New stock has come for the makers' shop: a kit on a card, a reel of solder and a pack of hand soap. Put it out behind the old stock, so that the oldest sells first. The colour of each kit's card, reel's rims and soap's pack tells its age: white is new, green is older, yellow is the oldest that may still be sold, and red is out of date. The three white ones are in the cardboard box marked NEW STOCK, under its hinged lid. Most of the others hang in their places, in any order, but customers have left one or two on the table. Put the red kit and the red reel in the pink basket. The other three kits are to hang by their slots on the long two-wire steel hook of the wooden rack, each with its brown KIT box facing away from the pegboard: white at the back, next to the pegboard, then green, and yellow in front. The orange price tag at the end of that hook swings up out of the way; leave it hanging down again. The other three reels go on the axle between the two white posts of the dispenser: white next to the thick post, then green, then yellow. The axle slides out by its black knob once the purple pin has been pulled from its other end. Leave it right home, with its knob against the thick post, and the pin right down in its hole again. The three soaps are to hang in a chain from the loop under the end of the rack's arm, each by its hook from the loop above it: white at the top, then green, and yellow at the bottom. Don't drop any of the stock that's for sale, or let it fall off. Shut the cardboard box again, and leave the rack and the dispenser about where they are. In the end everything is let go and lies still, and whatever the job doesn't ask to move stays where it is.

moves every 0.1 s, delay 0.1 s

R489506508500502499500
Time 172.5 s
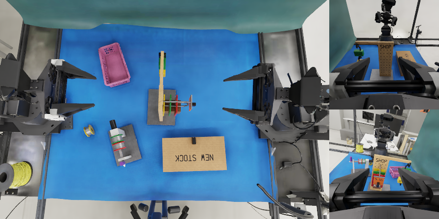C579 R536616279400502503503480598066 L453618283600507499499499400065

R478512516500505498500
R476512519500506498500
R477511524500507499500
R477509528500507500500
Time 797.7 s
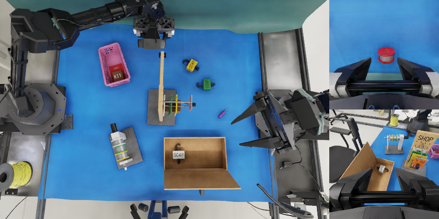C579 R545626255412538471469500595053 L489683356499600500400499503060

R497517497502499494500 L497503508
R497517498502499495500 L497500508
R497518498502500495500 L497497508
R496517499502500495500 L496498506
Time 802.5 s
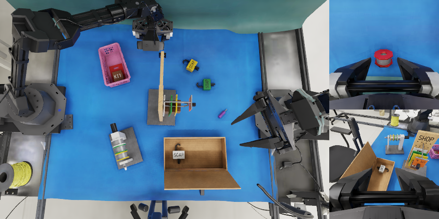C579 R545626255413538471468500595053 L487686356498600500400498503060

R497518498502500495500 L502496502
R497517497502499495500 L502496502
R497517497503499495500 L502496502
R497518498503499494500 L502497502
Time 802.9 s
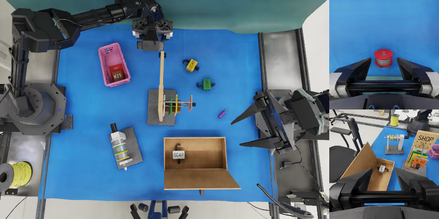C579 R545626255412538471468500595053 L487686356498600500400498503060

R497517498502499495500 L503495503
R497518498502500494500 L502497502
R496518499502501494500 L501497502
R497518498502500494500 L501498502
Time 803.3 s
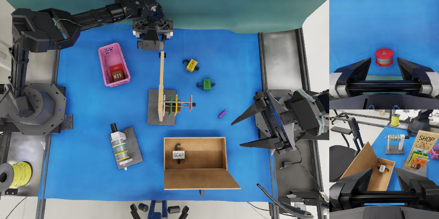C579 R545626255412539471469500595053 L488685357498600501400498503060

R497517497502499495500 L501498502
R497518497503499495500 L501498501
R497517498503499495500
R497517498502499495500 L500498501
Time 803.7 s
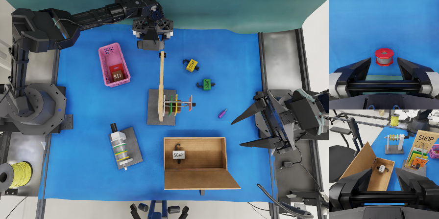C579 R545626255413539471468500595053 L488685357498600501400498503060

R497517498502500495500 L500498501
R496518498502500494500 L500498501
R497517498502500495500
R497518498502500495500
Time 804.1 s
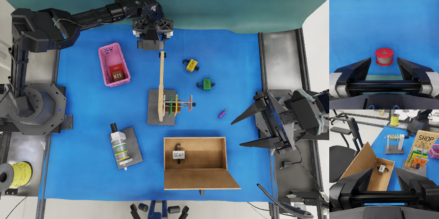C579 R545626255413539471468500595053 L488685357499600501400499503060

R497517498502500495500
R497517497502499495500 L500504498
R497517497503499495500 L499508496
R497517498502499495500 L498511494
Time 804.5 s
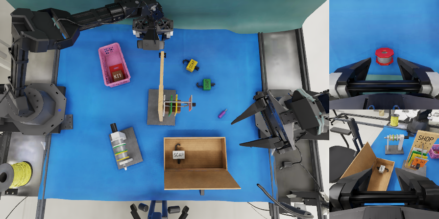C579 R545626255412538471468500595053 L488685357499600501400499503060

R497518498502499494500 L498511493499500502500
R497518498502500494500 L498509493
R496517499502501494500 L499508492
R497518498502500495500 L498508494
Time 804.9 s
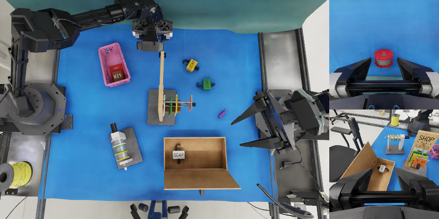C579 R545626255412539471469501595053 L487687357499600501400499503060

R497518497503499495500 L500504496500500501500
R497517497502499495500 L502500499500500500500
R497517497502499495500 L501501498
R497517497502499495500 L501500498
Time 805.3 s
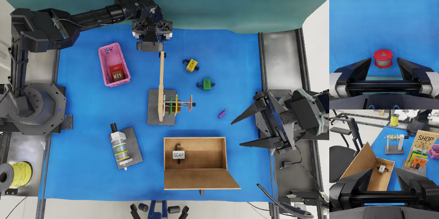C579 R545626255412538471468501595053 L487687357499600501400499503060

R497517498503500495500 L502501497
R497518498503500494500 L502501497
R497518497503499494500 L502501497
R497518497502499494500 L502501497
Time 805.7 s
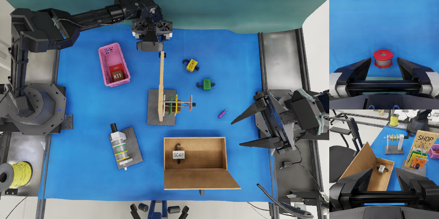C579 R545626255412539471469500595053 L487687357499600501400499503060

R497517498502499495500 L502501498
R496517498502500495500 L502501498
R496517499502500495500 L502501497
R496518499502500495500 L502501498
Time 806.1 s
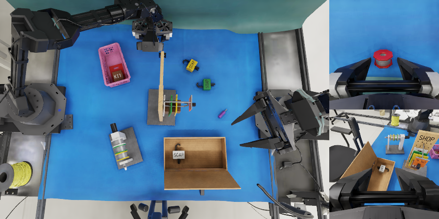C579 R545626255413539470468500595053 L487687357499600501400499503060

R496517498502500495500 L502501498
R496517499502500495500 L502501497
R497519499503500494500 L502501498
R497518499503500494500 L502501498
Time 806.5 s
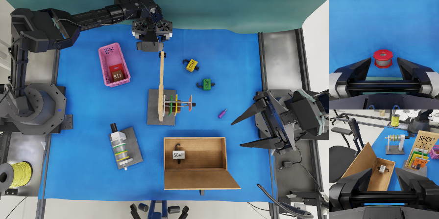C579 R545626255413538470468500595053 L487687357499600501400499503060

R497519499503500494500 L502501498
R496517498502500495500 L502501498
R496517498502500495500 L502501498
R497518498502500495500 L501501498
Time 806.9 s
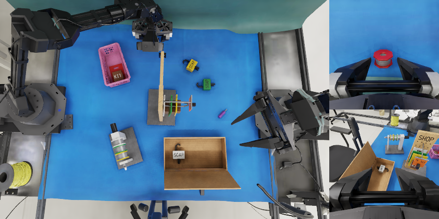C579 R545626255412538471468500595053 L487687357499600502400499503060

R497517498502500495500 L502501498
R497517497502499495500 L501501498
R497518497502499494500
R497518497502499494500
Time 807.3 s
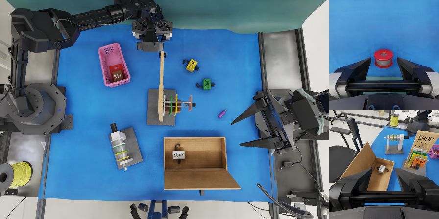C579 R545626255413538470468500595053 L488687357499600502400499503060

R497518498502500494500 L500502498
R496517498502500495500 L500502498
R497518498502500495500 L500502498
R496517498502500495500
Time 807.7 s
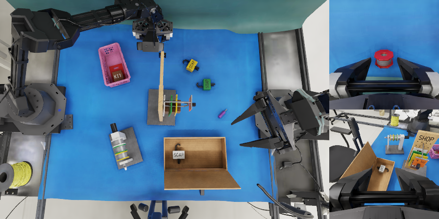C579 R545626255412538471468500595053 L488687356499600502400499503060

R497518498503499494500
R497518498503499494500 L499504497
R497518498502500494500 L499507495499500501500
R496517499502500495500 L498509492
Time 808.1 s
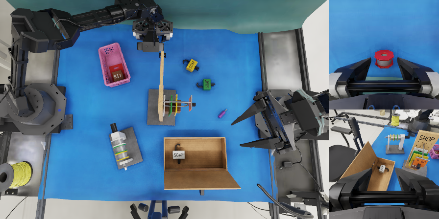C579 R545626255413539470468500595053 L488687356500600502400499503060

R496517498502500495500 L497508494
R496517498502500495500 L497506496
R497518498502500495500 L497505497
R497517498502500495500 L498501501
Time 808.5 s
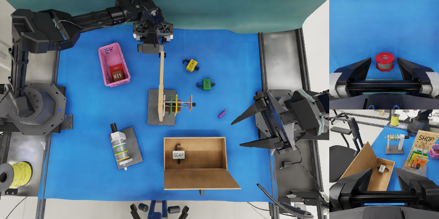C579 R545626255412538471468500595053 L488688355499600501400499503060

R497517498502500495500 L500497503500500500500
R497517498503499495500 L500498503
R497517497502499495500 L500499502
R497517498502499494500
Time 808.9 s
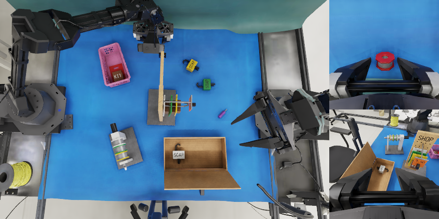C579 R545626255412538471468500595053 L488687355499600501400499503060

R497517498502500494500 L500500502
R496517499502500495500
R496517498502500495500 L499500502
R496517498502500495500
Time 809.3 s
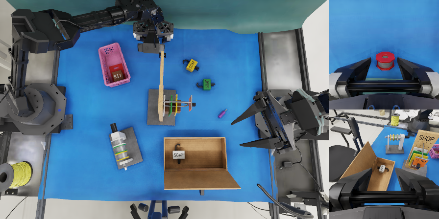C579 R545626255413539470468500595053 L488687355499600501400499503060

R497518498502500495500 L499500502
R497517498502500495500 L499500502
R497517498502499495500 L499500502
R497517497503499495500
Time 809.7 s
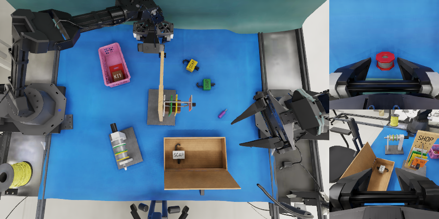C579 R545626255413538470468500595053 L488687355499600501400499503060

R497517498502500494500
R497518498502500494500
R497518498502499494500
R496517497502499495500
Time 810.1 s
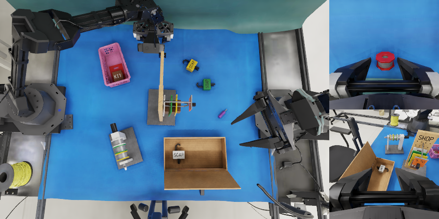C579 R545626255413539470468500595053 L488687355499600501400499504060

R496517498502500495500
R496517499502500495500
R497517498502500495500
R497518498502500494500
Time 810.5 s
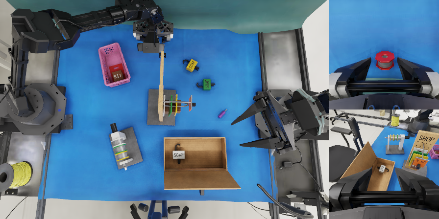C579 R545626255413538470468500595053 L488687356499600501400499503060

R497517498503500495500
R497518498503500495500
R497517497502499495500
R497517497502499495500
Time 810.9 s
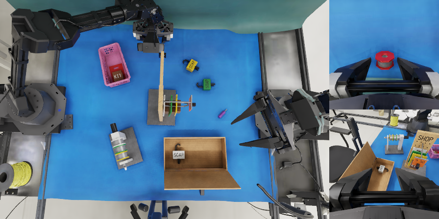C579 R545626255412539471468500595053 L488687356499600501400499503060

R497517498502499495500
R497517498502500495500
R496518499502500494500 L500503497
R497517499502500495500 L500504497
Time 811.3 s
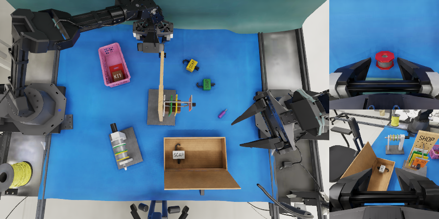C579 R545626255413538470468500595053 L488687356499600501400499503060

R497518499502500494500 L500504497
R496517499502500495500 L499504496
R496519499503500494500 L498502497
R496518499503500494500 L498500498
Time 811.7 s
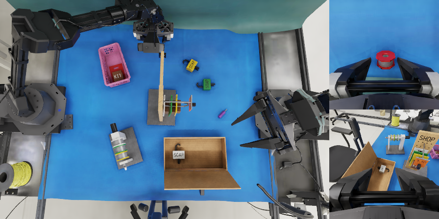C579 R545626255413538470468501595053 L489687356500600502400500503060

R496517499503500495500 L499500498
R496518499502500495500 L499501499
R496517499502500495500
R497517498502500494500
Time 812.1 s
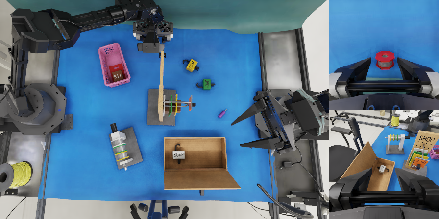C579 R545626255413538470468500595053 L488687356500600502400499503060

R496518499502500494500
R497518499502500494500
R496516499502500495500
R496517499502500495500 L499502499
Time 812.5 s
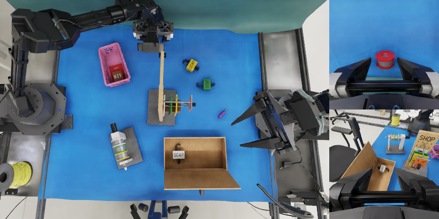C579 R546626255413539470467500595053 L488687356499600501400499503060

R496518499502500495500
R496517499502501495500
R496517499503501495500
R497518499503500495500
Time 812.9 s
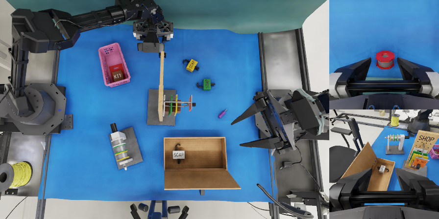C579 R545626255412538471469501595053 L488687356499600501400499503060

R497519497503499494500
R497518498502499494500
R497518498503499494500
R497517498502500495500
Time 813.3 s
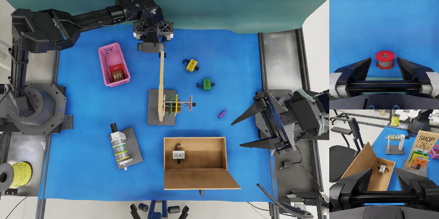C579 R545626255413539470468500595053 L488687356500600502400500503060

R496518499502500495500
R496517499502500495500
R497518498502500494500
R497518499502500494500
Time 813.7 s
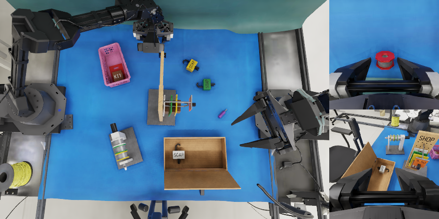C579 R545626255413538470468501595053 L488687356499600501400499503060

R497518498503500494500
R497518498503500495500
R496518498503500495500
R497517497502499495500
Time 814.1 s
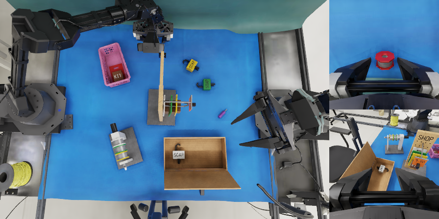C579 R545626255412539471469500595053 L488687356499600501400499503060

R497517497502499495500
R497517498502499495500
R497517499503500495500
R496517500502500495500 L500500501500500500492
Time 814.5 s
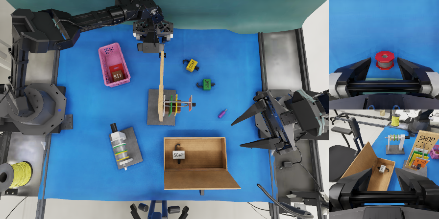C579 R545626255413538470468500595053 L488687356499600501400499503060

R496517499502500494500 L500500501500500500492
R497518499502500494500 L500500500500500500484
R496517499502500495500 L500500500500500500484
R496517499502500495500 L500500500500500500484
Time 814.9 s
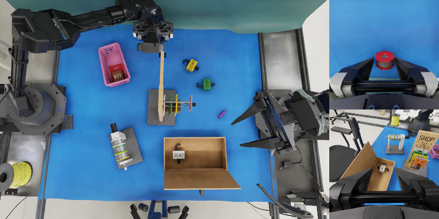C579 R545626255413539470468500595053 L488687356499600501400499503040

R496518499502500494500 L500500500500500500484
R496517499502500495500 L500500500500500500484
R496518499503500495500 L500500500500500500492
R496517499503501495500 L500500500500500500492
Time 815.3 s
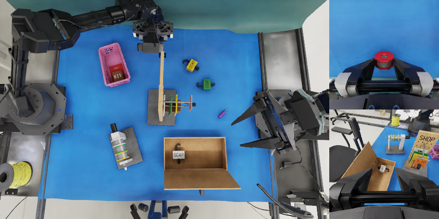C579 R545626255413538470467500595053 L488687356499600501400499503037

R497518499502500494500 L500500500500500500492
R497517497503499495500
R497517498502499494500
R496517498502500495500
